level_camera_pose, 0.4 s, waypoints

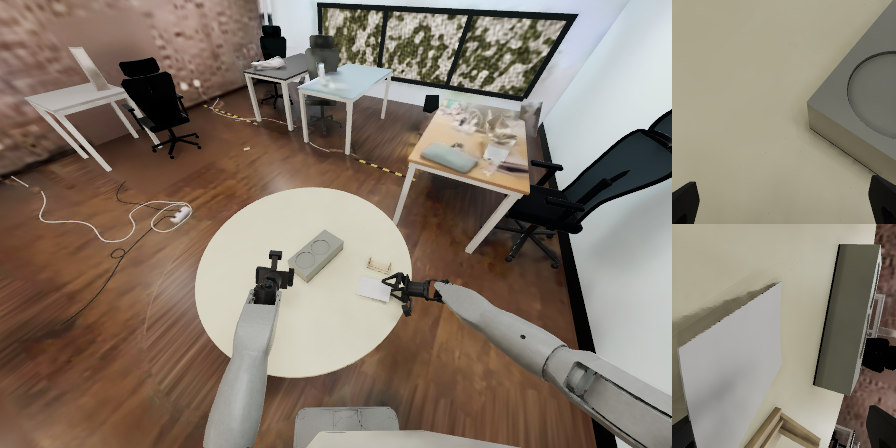R 218 829 393, -84 45 30, -42 -89 15, 84. L -225 760 427, -8 64 76, 99 14 -1, 89. Base. Camera 893, 1 75 66, 100 -1 0
R555707348416545530458411515084 L444690357492564576599514499089 B500500500

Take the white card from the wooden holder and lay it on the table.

R559706348416545531458410515084
